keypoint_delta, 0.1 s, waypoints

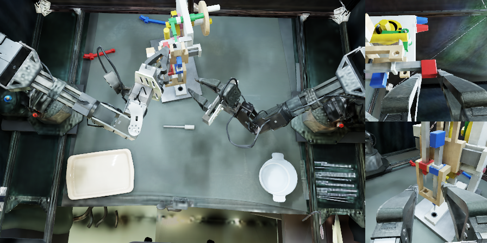R 29 777 330, -81 8 58, 58 -4 81, 32. L -47 642 364, 32 0 95, -1 -100 1, 22. Camera 972, -1 96 27, 100 1 0

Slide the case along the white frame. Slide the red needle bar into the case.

R500499500503501504498501496 L501524500498522499498478500
